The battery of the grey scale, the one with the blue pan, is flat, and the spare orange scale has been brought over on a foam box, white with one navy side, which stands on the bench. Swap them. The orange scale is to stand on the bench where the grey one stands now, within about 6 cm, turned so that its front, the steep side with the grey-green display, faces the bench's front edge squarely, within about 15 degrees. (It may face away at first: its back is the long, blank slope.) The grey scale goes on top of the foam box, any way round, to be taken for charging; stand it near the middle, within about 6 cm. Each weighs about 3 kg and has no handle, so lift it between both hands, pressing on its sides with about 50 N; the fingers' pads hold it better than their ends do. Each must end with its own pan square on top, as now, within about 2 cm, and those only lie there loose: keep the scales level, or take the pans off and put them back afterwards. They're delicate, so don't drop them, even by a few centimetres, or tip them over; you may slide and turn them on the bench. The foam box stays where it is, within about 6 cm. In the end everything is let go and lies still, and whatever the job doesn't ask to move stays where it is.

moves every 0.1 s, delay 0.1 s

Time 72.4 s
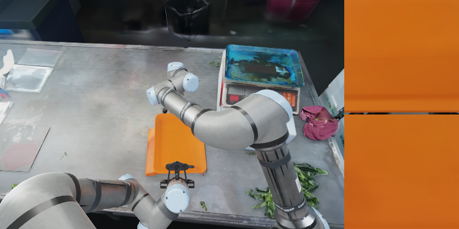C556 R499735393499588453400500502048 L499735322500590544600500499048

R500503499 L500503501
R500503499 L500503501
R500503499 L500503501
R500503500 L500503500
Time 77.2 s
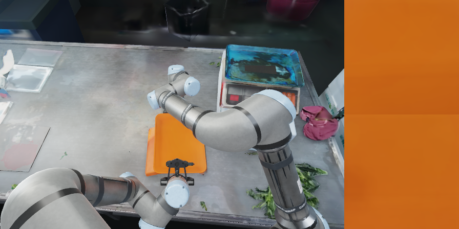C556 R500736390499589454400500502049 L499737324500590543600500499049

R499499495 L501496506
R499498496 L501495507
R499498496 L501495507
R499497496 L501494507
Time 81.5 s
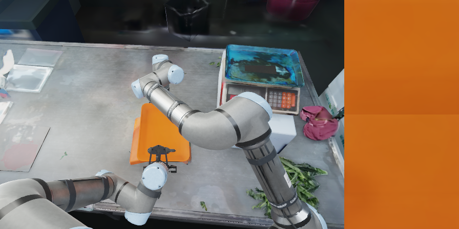C556 R481729402499589454400500501049 L480730336500591542600501499048

R478497511 L482491520
R482498507 L486492517
R486497509 L488491519
R488496511 L491490520
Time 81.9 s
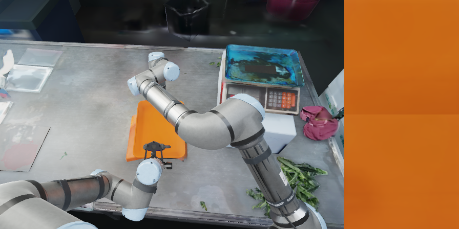C556 R477729405499589454400500501049 L475729340500591542600501499048

R490494513 L492489523
R491494514 L493488524502501499500
R498493514499503500500 L493487525501504499500
R504493514499507500500 L492486525502507499500
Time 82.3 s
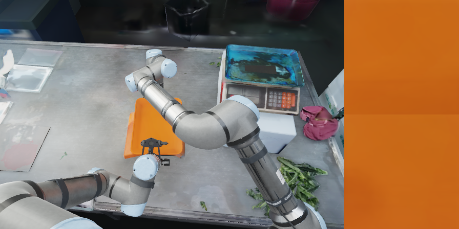C556 R474727409499589454400500502049 L473728344500591542600501498048

R509492513499510500500 L490486524502510499500
R512492512499512500500 L489485524502512499500
R515492508498514500500 L487486521502514499500
R517492503498516500500 L485486519502516499500
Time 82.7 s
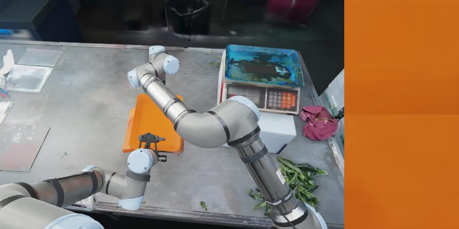C556 R477725413496589454400500510049 L470726348504591542599500490048

R518492500499518500500 L483486517502518500500
R516492497498517500500 L485488513502516500500
R516493493499517500500 L484489511502517500500
R516493490498518501500 L483490509502517499500
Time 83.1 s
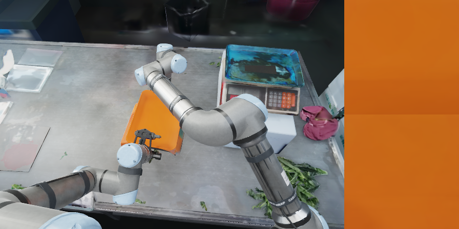C556 R482724414490589455403501523049 L466724351510591541597500476048

R516493488499519501500 L482490508502519499500
R513493488499517501500 L484491507502516499500
R512494486499517501500 L483491507502517499500
R512494484499517501500 L483492506502517499500
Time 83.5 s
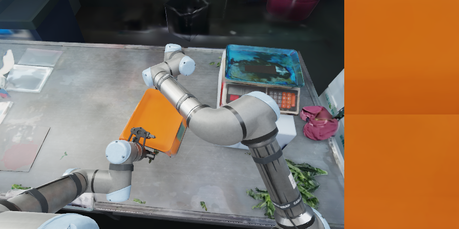C556 R486723412483589457407500537049 L462723351516591539593500463048

R512494482499518501500 L481492506502518499500
R510494483499517501500 L483493505502517499500
R509495481499517501500 L483493505502517499500
R508495480499517501500 L482494505502517499500
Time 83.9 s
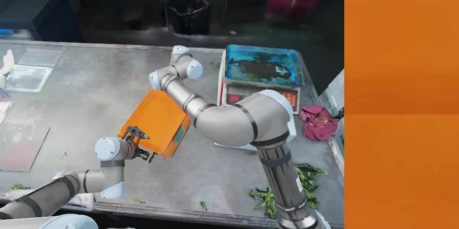C556 R490722409477589461414500552049 L456722352522591536586500449048

R507495478499517501500 L481494504502518499500
R506495479499517501500 L482495504502517499500
R504495478499517501500 L482495505501517499500
R503495477499517501500 L481495506501517499500
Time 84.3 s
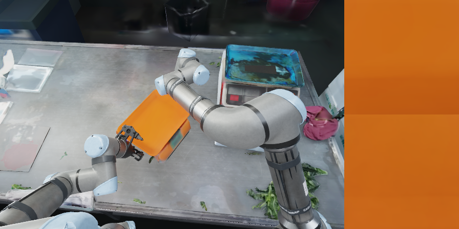C556 R492721404472589463421501562049 L452721352526590533579500438048

R501495476499517501500 L481495506501517499500
R500495475499517501500 L481495506501517499500
R498495475500517501500 L480495506502517499500
R496495475500516501500 L480495507502517499500
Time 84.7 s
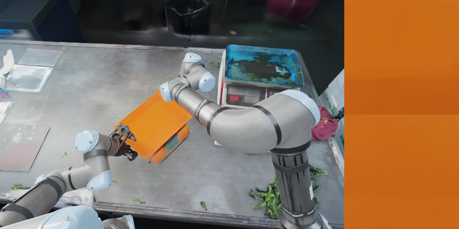C556 R494721399467589468431501572049 L447721353531591529570499428048

R495495474500516501500 L480495507502517499500
R493496474500516501500 L479496507501517499500
R493496478500513502500 L484496506501514499500
R491496478500513502500 L484497506501513499500
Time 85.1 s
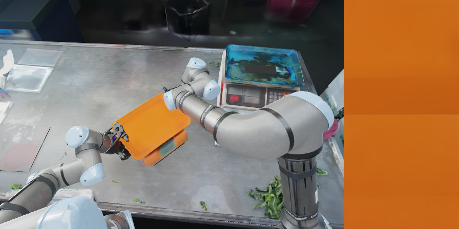C556 R494721393464589473441501581049 L441720354534590525559500419048

R489496478500512502500 L484497506501513499500
R487496477500513502500 L482498506501514499500
R486496476499513502500 L481498506501514499500
R486496477499513502500 L482498506501514499500
